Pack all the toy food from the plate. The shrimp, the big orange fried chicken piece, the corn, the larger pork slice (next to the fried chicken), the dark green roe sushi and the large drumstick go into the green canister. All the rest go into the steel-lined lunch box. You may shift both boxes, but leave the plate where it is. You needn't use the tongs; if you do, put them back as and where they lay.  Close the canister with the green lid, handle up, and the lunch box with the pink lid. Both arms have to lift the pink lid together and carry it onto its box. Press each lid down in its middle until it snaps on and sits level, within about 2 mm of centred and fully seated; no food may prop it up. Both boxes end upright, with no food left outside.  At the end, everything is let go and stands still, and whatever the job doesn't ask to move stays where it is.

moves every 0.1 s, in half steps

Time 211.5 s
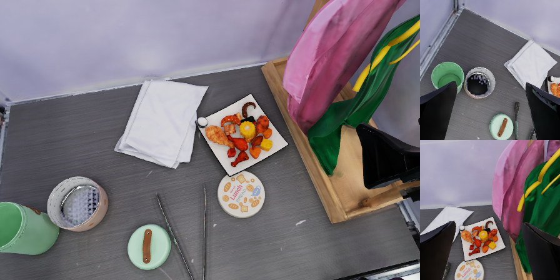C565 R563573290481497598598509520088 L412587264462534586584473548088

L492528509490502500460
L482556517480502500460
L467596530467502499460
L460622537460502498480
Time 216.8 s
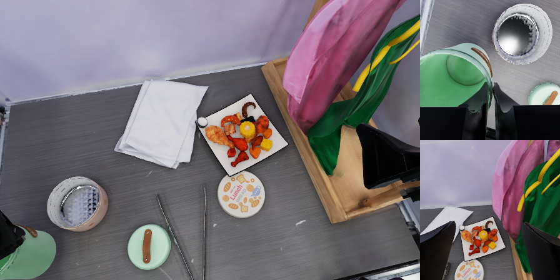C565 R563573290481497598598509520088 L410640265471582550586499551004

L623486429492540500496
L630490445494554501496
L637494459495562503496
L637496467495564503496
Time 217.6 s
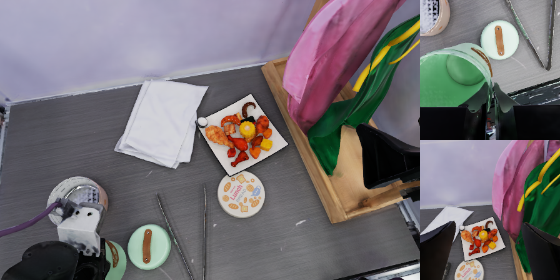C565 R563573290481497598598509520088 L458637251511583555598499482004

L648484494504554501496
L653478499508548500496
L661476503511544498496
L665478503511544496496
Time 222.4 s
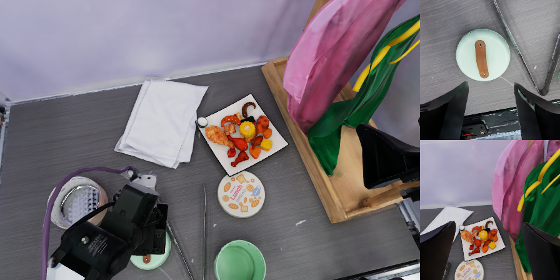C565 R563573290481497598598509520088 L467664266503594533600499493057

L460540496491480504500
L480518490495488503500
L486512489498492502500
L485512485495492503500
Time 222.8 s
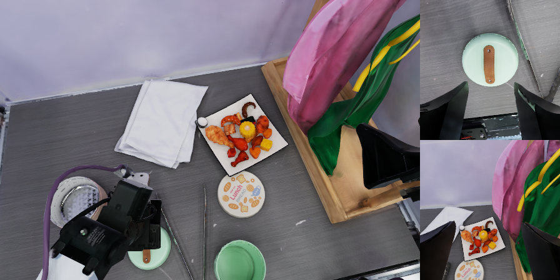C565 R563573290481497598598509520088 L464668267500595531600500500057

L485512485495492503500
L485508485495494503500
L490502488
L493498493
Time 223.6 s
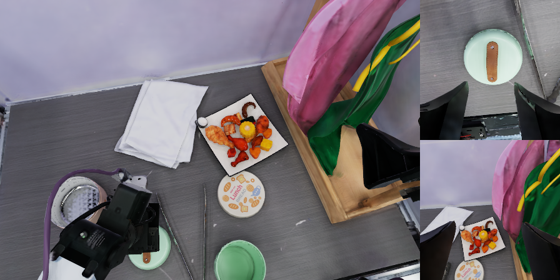C565 R563573290481497598598509520088 L463669265499595530600501502057

hold
hold
hold
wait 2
L510536510505500497500
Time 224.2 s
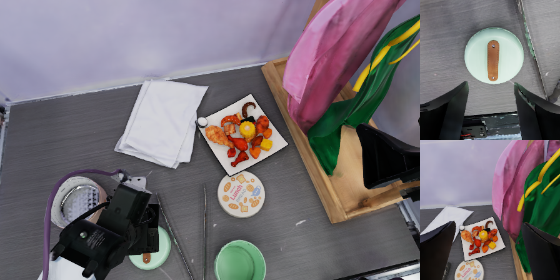C565 R563573290481497598598509520088 L462670265498596529600501502057

L518570520507498495500
L517584518507498497500
L518576520507498497500
L514554521507500497500
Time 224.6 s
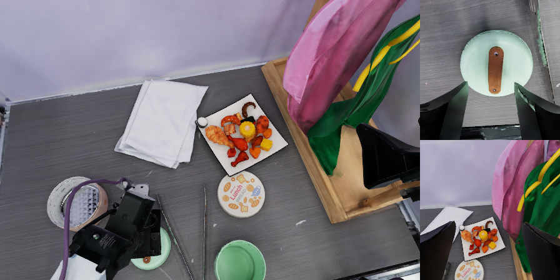C565 R563573290481497598598509520088 L462681263497596527600502504057

L513538517505500497500
L511524515
L510516512
L509512508
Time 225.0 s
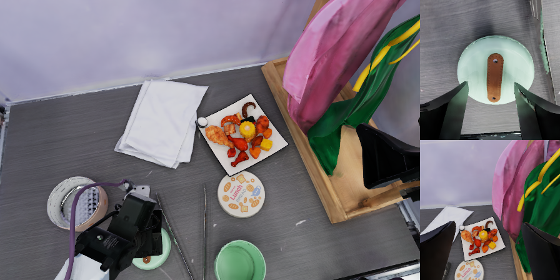C565 R563573290481497598598509520088 L462683264498596529600501504057

L511510508
L511510508
L509510508
L509510508
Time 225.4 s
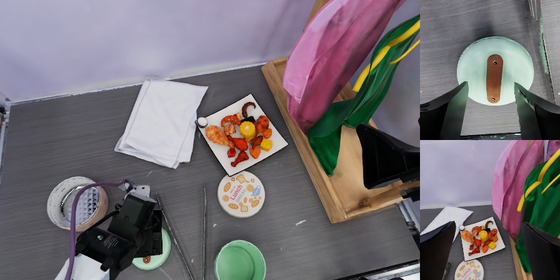C565 R563573290481497598598509520088 L462684264498596529600501504057

L509510506
L507506504498500500460
L506504501498502500460
L504500501500502500460
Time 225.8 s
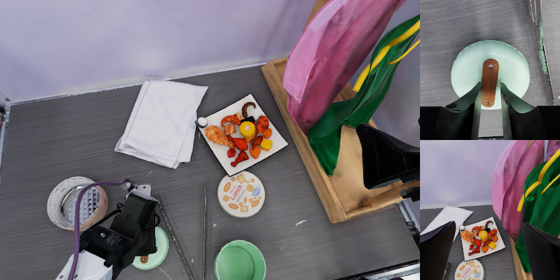C565 R563573290481497598598509520088 L462685265498596529600501504020

L504498501500502500479
L504498499500502500480
L504498501500502500480
L498460498
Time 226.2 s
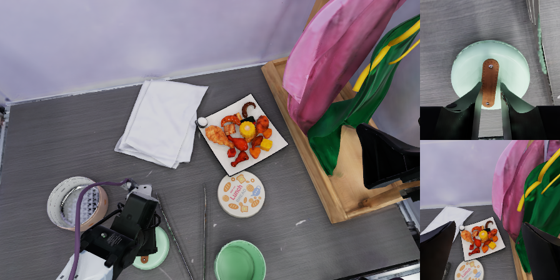C565 R563573290481497598598509520088 L463685265498596529600501504020

L493422496500506500490
L457416483500504500490
L422422472
L381444455502498498490
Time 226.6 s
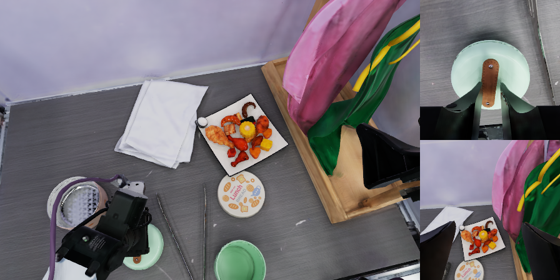C565 R563573290481497598598509520088 L457675264499595532600500504020

L356468444498494502490
L351486441493496503490
L356490448496498501490
L354492464498498500490
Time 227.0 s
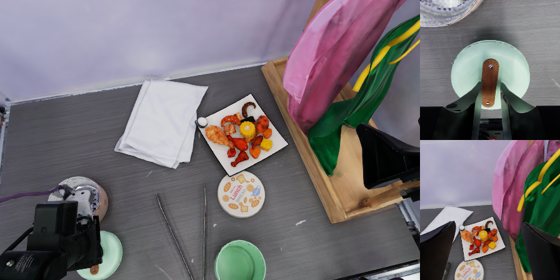C565 R563573290481497598598509520088 L432672258493595531599502515020

L353492480500498500490
R474492527496494499500 L351498488502496500490
R448484555493486496500 L352502496502494500490
R421486596485484493500 L366510505506492499490
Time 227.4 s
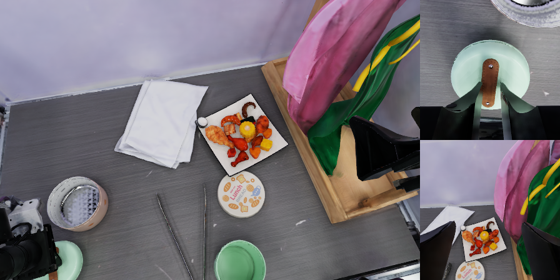C565 R561573293479498598597509521088 L411674253491596527597502526020

R406494621480482490500 L377516511508492500490
R400524626476480489500 L421530516510498500490
R404544621476480489500 L455540519512502500490
R432574582481480492500 L486538518510504500490
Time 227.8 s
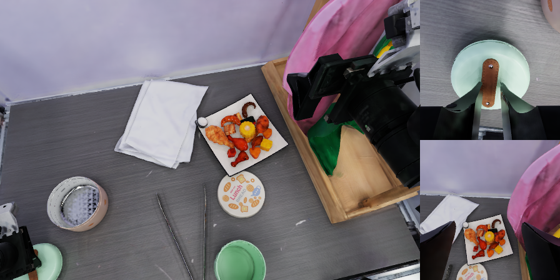C565 R543580318472517594596503528088 L396680253489596525594502533020

R455580548489482496500 L503540505507504497490
R474602527491484496500 L506526499503504496490
R478622526491484496500 L504512503505504497490
R481628525491484494500 L501502506507504497490
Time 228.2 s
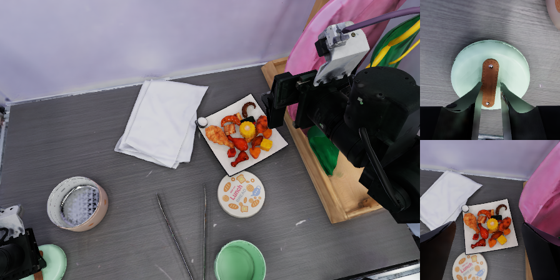C565 R539600323468531589594502534088 L397685252489596525595502533020

R481624523493484496500 L501500506507504497490
R479618524495484497500 L503500505505504497520
R475622530495482497500 L504500503503502496520
R477634534491484494500 L505454505503502496519
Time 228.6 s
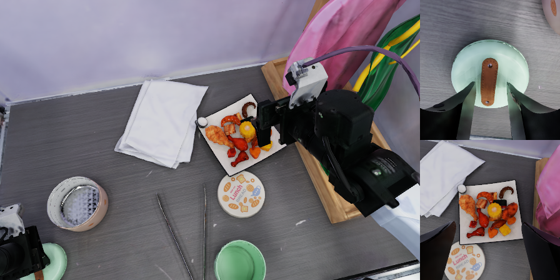C565 R537627325463544582591501540088 L397684253490596526595501532038

R479644534489484492500 L505406507505498497500
R485632525488488491500 L498378561520500502491
R490616520487490493500 L488362616537502510491
R493562515496494497500 L495386654544506513493
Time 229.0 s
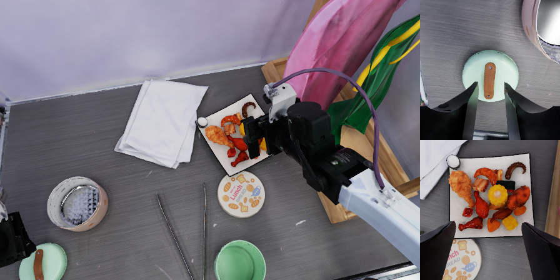C565 R536651328463557574589500545088 L394669264487592537595502530031

R495520513 L503414672545508511500
R496494511507498504500 L510464651534508505500
R496486511509498504500 L512496631524506503500
R496488509507498504500 L507500585516502501500
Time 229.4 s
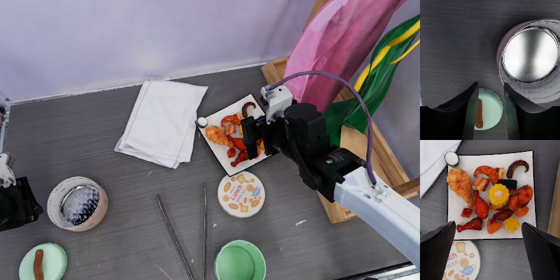C565 R535653329462556574589500546088 L397666283488586549597501523030

R499492506506498501500 L501488555514498503500
R502496502 L493472535514496503500
L492466529514496503500
L493468525512496502500
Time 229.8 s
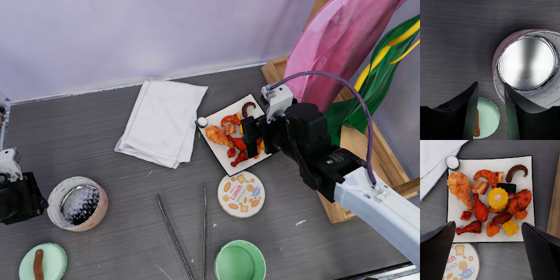C565 R535652329461554574589500547088 L397667286488586550597500523030

L493470523512496502500
L494474519510498502500
L498484512506498501500
L501492506
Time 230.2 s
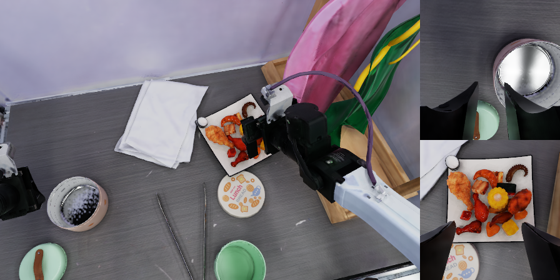C565 R535653329461554574588500547088 L396664289486584553597500525030

L502496502
hold
hold
hold
L504524509505502503500
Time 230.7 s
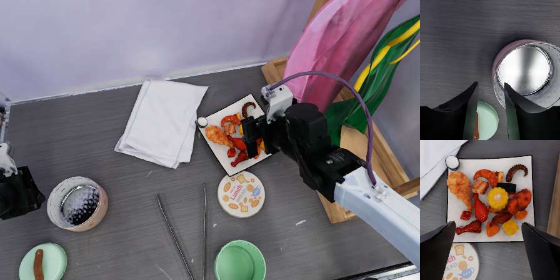C565 R535653329461554574588500547088 L396664289486583554597500525030

L507550518509502506500
L508574510505500505500
L509588494498500502500
L500576488
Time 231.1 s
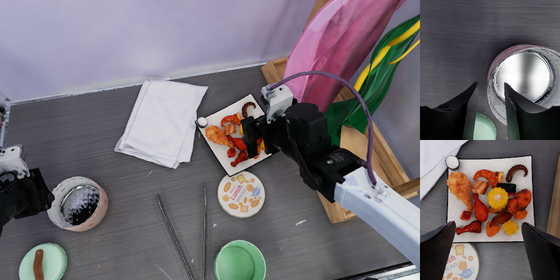C565 R535652329461554574588500547088 L398671291486581557597500523030

L497568485492496498500
L497554483492496498500
L497542483490496498500
L498536481490498498500
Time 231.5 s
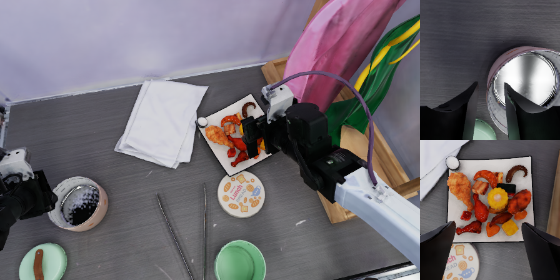C565 R535652329461554575588500547088 L398674291486581558597500523030

L498536479490498498500
L500534480490498498500
L500534480490498498500
L498532479490498498469
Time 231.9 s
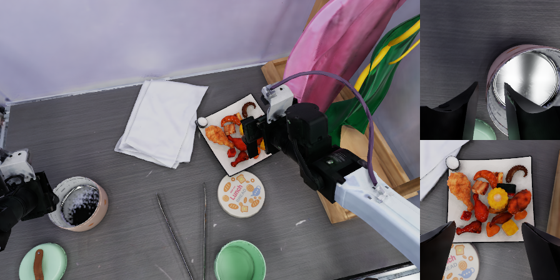C565 R535652329461554575588500547088 L399676290487582556597500523024

L497522483492498500469
L496510491496498501482
L499506494
L500506492
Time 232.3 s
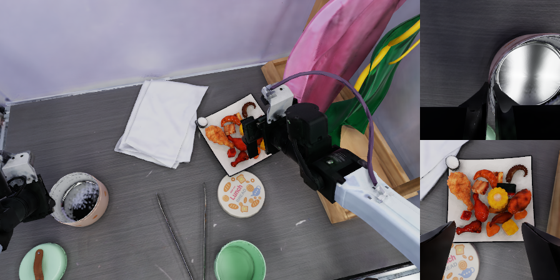C565 R535652329461554574588500547088 L398678290487582555597500524004

L500506492
L502488492
L502470492
L531466480498508500496
L558464465498514500496
L592466452500522500496
L617466449502530500496
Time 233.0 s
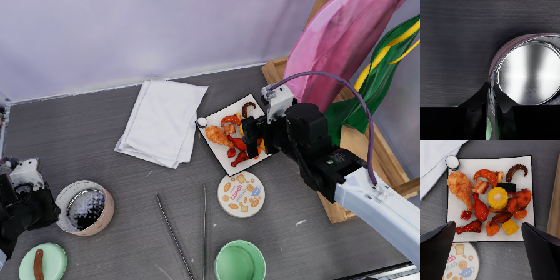C565 R535652329461554574588500547088 L406677283490585552598501519004

L624466452506534501496
L619468457508534500496
L615468458510532500496
L614470460510532500496
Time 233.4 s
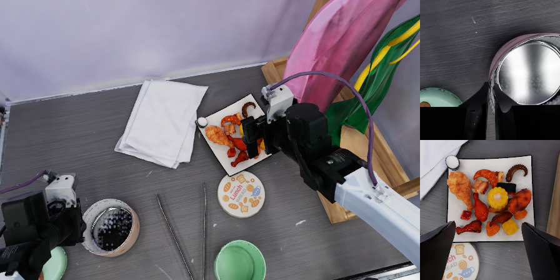C565 R535652329461554574588500547088 L425677274499586552600501500004

L614470460510530500496
L615474458511528498496
L588482469509518498496
L566490479509512496496
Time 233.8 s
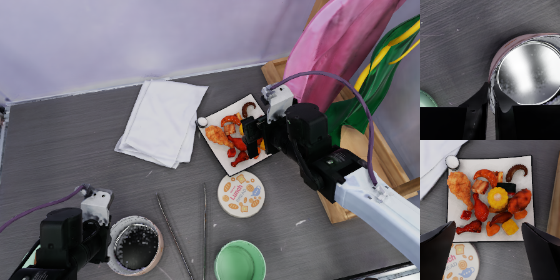C565 R535652329461554574588500547088 L442677267508585552598502482004

L531500496507502495496
L515506505509498496496
L510502510509498496496
L510500510507498497496
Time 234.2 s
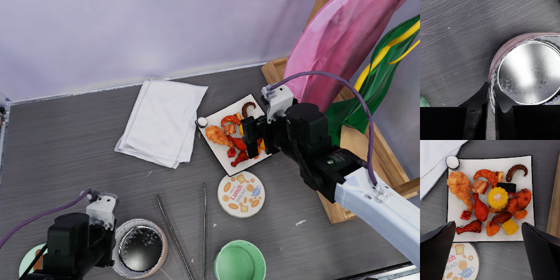C565 R535652329461554574588500547088 L443678266508584553598502482004

R491530494477518493460 L511500508
R484560487454534484460 L511500508
R460586488435544476460 L509500508
R436604485426544472481 L509500508
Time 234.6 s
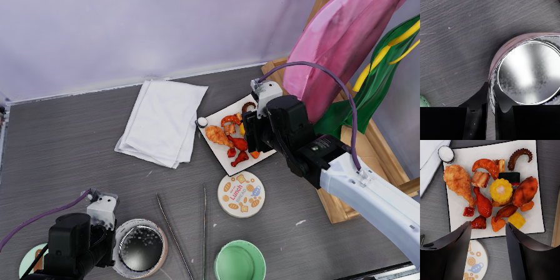C565 R531658330472569567593502537041 L443678266508584553598502482004

R428608493434536474486 L509500508503500495520
R431600500446530477495 L511500508505500495520
R460566498465522483500 L508460500501500496518
R483534492480516488500 L507414493
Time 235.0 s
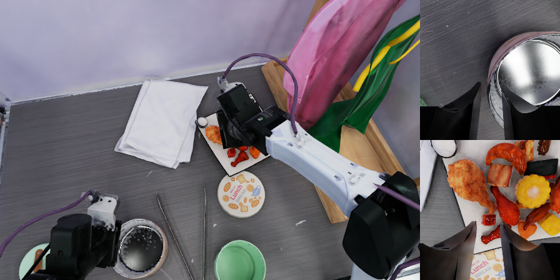C565 R520671332485586549597502526032 L443678265507585552599502483023

R501512486489510492500 L509378498
R502500492497508493500 L509356504509504498500
R496498499501506496500 L478404489496500497534
R495496503 L445458470484494499534
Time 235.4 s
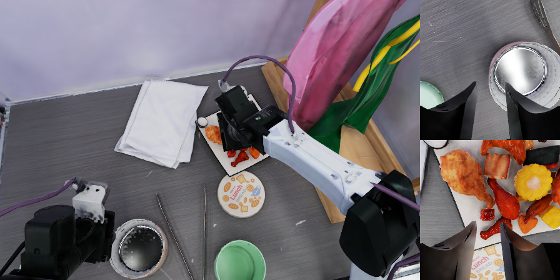C565 R521672330488588547597501523032 L444662268508581558599502483034

R493498503 L404494452474484499524
R493500503 L374498447471476500500
R496508499 L365494454473474501500
R500512498 L363492460478474499500
